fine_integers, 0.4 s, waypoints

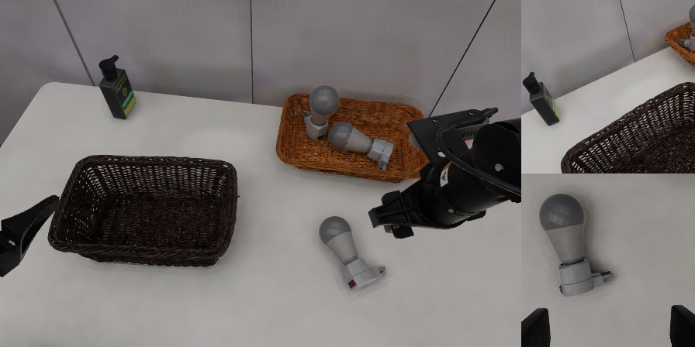R 274 -223 215, 25 7 -97, 38 -92 3, 66. L 193 251 318, 89 -26 -37, -36 -90 -25, 100. Camera 0 -57 675, 56 8 -83, 15 -99 0
27414,-22336,21454,-30303,-6110,-4068,6554,19277,25085,31758,24977,-7091,17568,9960

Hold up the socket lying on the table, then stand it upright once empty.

29240,-16851,8438,-30441,-8673,1942,6426,23857,20748,33704,23317,-10537,18878,9960
